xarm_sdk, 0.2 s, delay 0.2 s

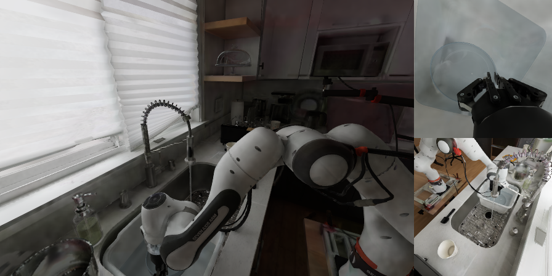R 636 256 -141, 0 1 -100, -39 92 1, 13. Camera 328 534 548, 40 -84 -36, -90 -43 0
arm.set_servo_cartesian([635.7, 256.3, -140.6, 179.6, 0.5, -157.4])
arm.set_gripper_position(134)

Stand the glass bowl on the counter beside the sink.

arm.set_servo_cartesian([630.1, 255.1, -26.6, 179.7, -0.1, -157.5])
arm.set_gripper_position(0)
